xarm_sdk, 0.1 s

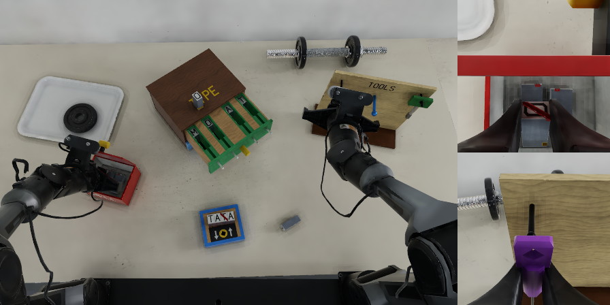R 406 -278 164, 84 -19 -51, -23 -97 -1, 16. L 283 299 65, 41 -13 -90, -30 -95 0, 22. Camera -1 -4 865, 38 -2 -92, -3 -100 1
right.set_servo_cartesian([406.2, -278.3, 163.9, -179.1, -59.2, -14.1])
right.set_gripper_position(127)
left.set_servo_cartesian([283.0, 299.0, 65.1, -179.8, -25.3, -17.8])
left.set_gripper_position(179)

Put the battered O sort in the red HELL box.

right.set_servo_cartesian([406.5, -278.2, 164.0, -179.1, -59.3, -14.0])
right.set_gripper_position(0)
left.set_gripper_position(284)
